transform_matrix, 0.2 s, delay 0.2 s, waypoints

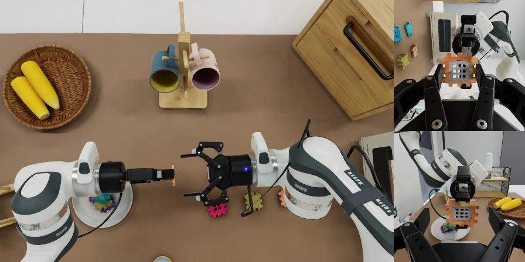R 479 35 248, -7 100 -1, 100 7 -2, 87. L 482 63 236, 3 -100 -3, 4 -3 100, 51. Camera 487 4 911, 15 -1 -99, -2 -100 1
right matrix: 0.023 0.997 -0.070 0.479 0.012 0.070 0.998 0.035 1.000 -0.024 -0.010 0.248; gripper: 0.087
left matrix: 0.999 0.040 0.029 0.482 0.030 -0.031 -0.999 0.063 -0.039 0.999 -0.033 0.236; gripper: 0.051

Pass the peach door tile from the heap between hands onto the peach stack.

right matrix: 0.001 0.999 -0.048 0.488 -0.001 0.048 0.999 0.041 1.000 0.000 0.002 0.245; gripper: 0.088
left matrix: 0.999 0.004 0.046 0.486 0.046 -0.009 -0.999 0.053 -0.004 1.000 -0.009 0.244; gripper: 0.042
